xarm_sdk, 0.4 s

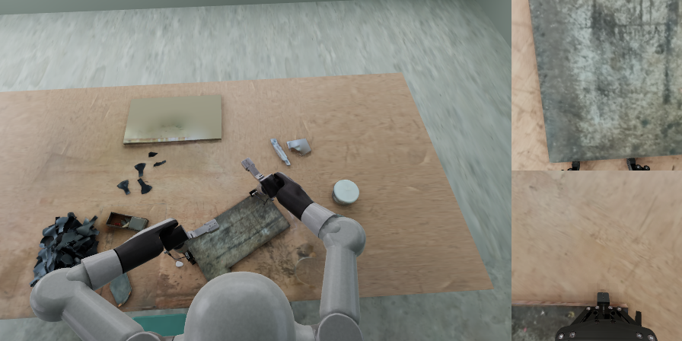R 601 -66 17, 36 22 -91, 52 -85 0, 0. L 331 234 15, 0 1 -100, -87 -49 0, 69. Camera 80 -37 1216, 46 -3 -89, -7 -100 0
right.set_servo_cartesian([600.9, -65.7, 17.1, -179.8, -24.8, 31.4])
right.set_gripper_position(0)
left.set_servo_cartesian([331.1, 233.6, 15.3, -180.0, 0.4, -60.5])
left.set_gripper_position(840)

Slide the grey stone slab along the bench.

right.set_servo_cartesian([589.1, -87.9, 16.5, -180.0, -24.9, 31.6])
left.set_servo_cartesian([342.9, 225.8, 15.5, -180.0, -0.1, -64.5])
left.set_gripper_position(850)
